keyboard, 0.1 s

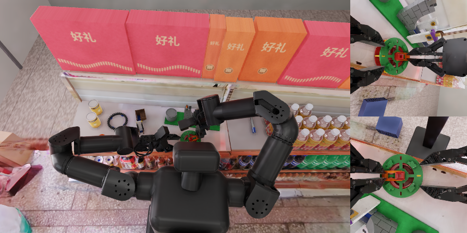R 147 1037 516, 2 100 1, -33 0 94, 9. L 37 1052 477, 77 58 28, 33 1 -94, 50. Camera 1088, 1 85 53, 100 -1 0

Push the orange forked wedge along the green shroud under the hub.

R> a2 x9
